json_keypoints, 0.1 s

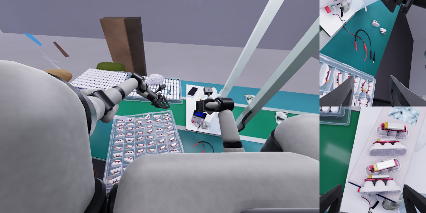R 538 -226 201, 67 -7 -74, -6 -100 5, 71. L 511 9 233, -35 -82 -45, -52 -22 82, 41. Base. Camera 60 62 705, 69 -1 -72, -2 -100 0
{"right": {"points": [458.3, -217.2, 290.3, 540.9, -180.5, 199.2, 535.6, -271.6, 203.4]}, "left": {"points": [552.8, 108.1, 286.5, 494.7, 2.5, 258.0, 526.7, 16.1, 207.8]}, "base": [0.0, 0.0, 0.000]}

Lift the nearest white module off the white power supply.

{"right": {"points": [457.9, -218.3, 289.9, 540.5, -181.7, 198.6, 535.1, -273.2, 203.1]}, "left": {"points": [552.8, 108.2, 286.4, 494.4, 2.5, 258.4, 527.1, 16.4, 207.1]}}
